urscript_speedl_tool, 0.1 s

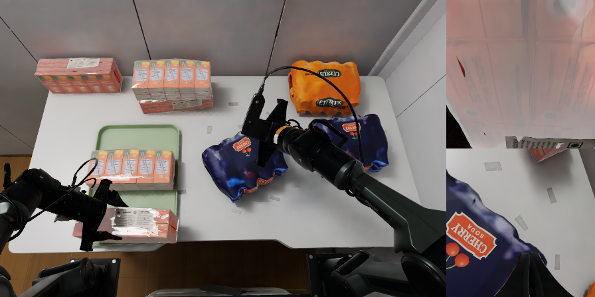R 102 660 346, -33 77 55, 33 -46 83, 0. L -235 729 119, 53 84 -15, 7 13 99, 70. Camera 862, 2 92 40, 100 -2 0

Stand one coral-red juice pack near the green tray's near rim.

speedl(in_tool([0.000, 0.000, 0.000, 0.00, 0.00, 0.00]), a=5) # right
rq_move(255) # right
speedl(in_tool([0.000, 0.003, -0.002, 0.02, 0.00, 0.03]), a=5) # left
rq_move(179) # left
